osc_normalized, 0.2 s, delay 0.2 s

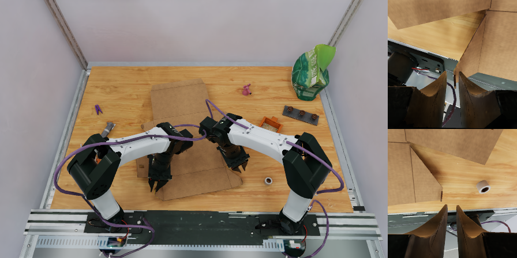R 179 -144 81, 4 -29 -96, 38 -88 28, 14. L 111 166 64, -20 32 -93, 3 -94 -33, 15. Camera -162 10 956, 50 2 -87, 1 -100 -1

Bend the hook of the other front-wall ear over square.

[0.035, 0.006, 0.040, 0.101, 0.022, -0.006, 0.68, 0.000, 0.000, 0.000, 0.000, 0.000, 0.000, 0.67]
